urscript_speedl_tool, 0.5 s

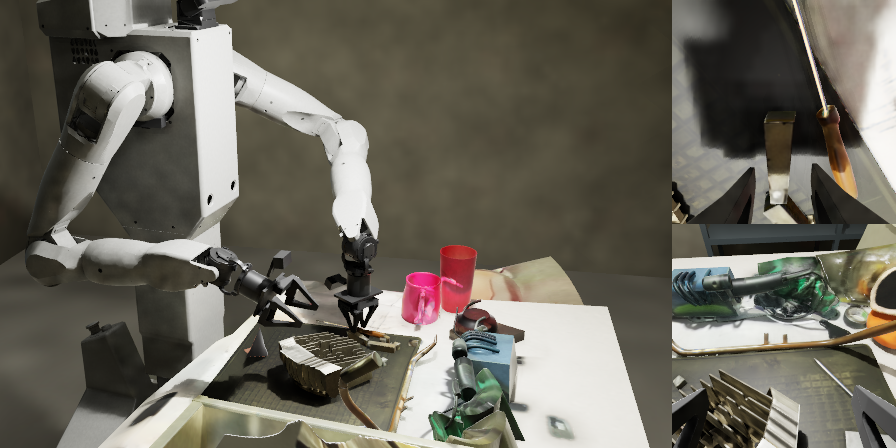R -65 732 1460, 88 36 -32, -34 -1 -94, 89. L 54 888 1705, 0 100 0, 75 0 66, 34. Camera 931, 0 34 94, 100 0 0

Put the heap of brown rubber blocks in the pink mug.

speedl(in_tool([0.000, 0.000, 0.000, 0.00, 0.00, 0.00]), a=5) # right
rq_move(3) # right
speedl(in_tool([0.003, 0.000, 0.006, 0.00, 0.00, 0.00]), a=5) # left
rq_move(165) # left
